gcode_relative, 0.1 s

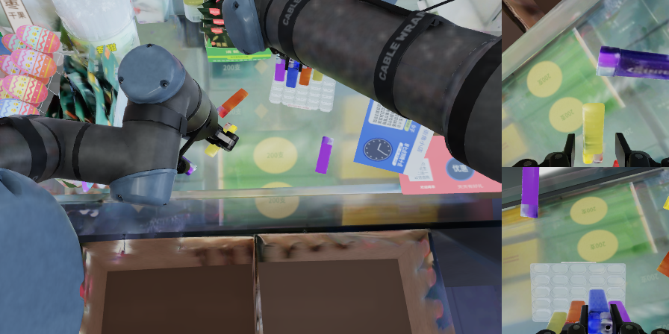R 636 -120 94, 0 0 -100, 22 98 0, 23. L 511 35 37, 28 -20 -94, 59 81 0, 40. Camera 75 -6 751, 46 -3 -89, -4 -100 1

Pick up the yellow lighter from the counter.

T1 G91 G1 X0.7 Y0.2 Z-1.7 A0.0 B0.0 C0.0 S0.1
T2 G91 G1 X-0.1 Y0.0 Z-1.6 A0.0 B0.0 C0.0 S39.5
